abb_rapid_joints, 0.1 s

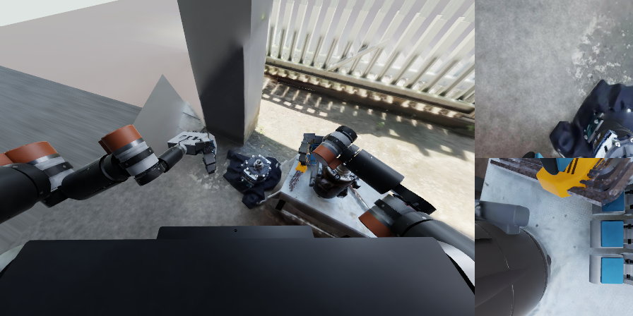R joints 149 -89 37 49 14 -70 -128, 598 -354 282, -71 20 -67, -41 66 63, 27, tips -100 -67 135, -97 -107 133, -69 -121 128, -43 -135 124. L joints -144 -84 -26 100 3 -78 118, 520 116 400, -32 -3 -95, 90 31 -31, 110, tips -103 46 145, -138 176 141, -109 192 140, -76 202 139. Torso joints 10. Base. Camera 129 -2 947, 61 -1 -79, -1 -100 0
T_ROB_R: MoveAbsJ [148.6,-89.4,36.7,49.4,14.4,-69.6,-127.7], vmax, fine, tool0;
T_ROB_R: g_MoveTo 26.9;
T_ROB_R: Set_thumb [-100.2,-66.7,135.0];
T_ROB_R: Set_index [-96.6,-107.3,133.3];
T_ROB_R: Set_middle [-69.0,-120.5,128.0];
T_ROB_R: Set_ring [-42.6,-135.2,123.7];
T_ROB_L: MoveAbsJ [-143.9,-84.3,-25.8,99.8,2.6,-78.3,117.8], vmax, fine, tool0;
T_ROB_L: g_MoveTo 110.3;
T_ROB_L: Set_thumb [-102.7,45.8,144.6];
T_ROB_L: Set_index [-138.1,176.3,140.7];
T_ROB_L: Set_middle [-108.9,192.4,139.6];
T_ROB_L: Set_ring [-76.1,201.9,138.6];
Set_torso [10.2];
Set_base [0.0,0.0,0.0];

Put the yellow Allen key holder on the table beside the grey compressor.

T_ROB_R: MoveAbsJ [148.0,-89.4,36.7,51.7,12.5,-72.3,-125.0], vmax, fine, tool0;
T_ROB_R: g_MoveTo 38.4;
T_ROB_R: Set_thumb [-100.4,-64.1,136.8];
T_ROB_R: Set_index [-101.4,-114.6,137.1];
T_ROB_R: Set_middle [-73.5,-127.9,132.3];
T_ROB_R: Set_ring [-46.8,-142.7,128.3];
T_ROB_L: g_MoveTo 112.4;
T_ROB_L: Set_thumb [-102.4,46.4,144.3];
T_ROB_L: Set_index [-138.1,176.2,140.7];
T_ROB_L: Set_middle [-108.6,191.8,139.7];
